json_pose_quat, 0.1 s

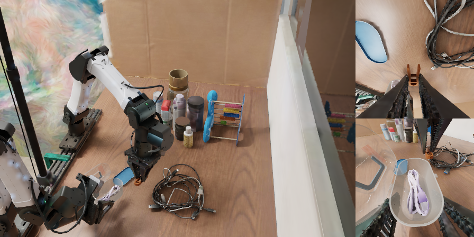R 226 -81 60, 39 80 -45, 90 -44 -1, 56. L 325 19 82, -6 -22 -97, 92 -40 4, 17. Camera 579 -765 914, -13 80 -59, 99 17 0
{"right": {"position": [0.226, -0.081, 0.060], "rotation": [0.279, -0.725, -0.447, -0.443], "gripper": 0.056}, "left": {"position": [0.325, 0.019, 0.082], "rotation": [0.079, 0.831, 0.543, -0.086], "gripper": 0.017}}

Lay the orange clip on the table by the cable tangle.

{"right": {"gripper": 0.046}, "left": {"position": [0.318, 0.026, 0.045], "rotation": [0.050, 0.831, 0.546, -0.092], "gripper": 0.011}}
